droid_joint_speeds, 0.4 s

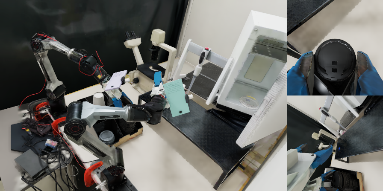R joints -32 55 -45 80 62 110, 339 -183 334, 86 48 -19, 8 -50 -86, 97. L joints -61 77 -59 8 30 124, 224 -78 162, 43 -57 -71, -80 -60 0, 83. Camera -299 -654 847, 59 54 -60, 74 -67 12

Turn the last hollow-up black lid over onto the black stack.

[0.00, 0.00, 0.00, 0.00, 0.00, 0.00, 0.31, 0.00, 0.08, 0.00, 0.02, 0.00, -0.02, 0.44]
